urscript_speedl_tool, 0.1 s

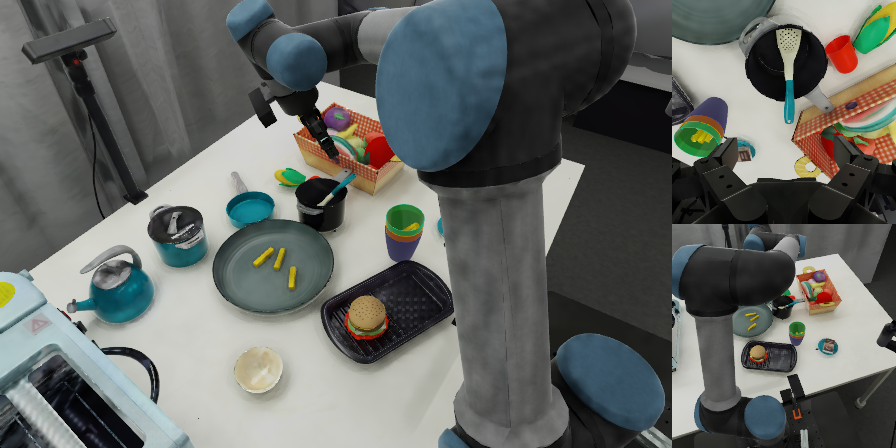R -20 540 775, 41 90 13, -33 2 94, 85. Camera 757, 0 71 71, 100 0 0

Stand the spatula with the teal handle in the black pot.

speedl(in_tool([0.003, 0.000, -0.004, 0.00, 0.00, 0.00]), a=5)
rq_move(0)
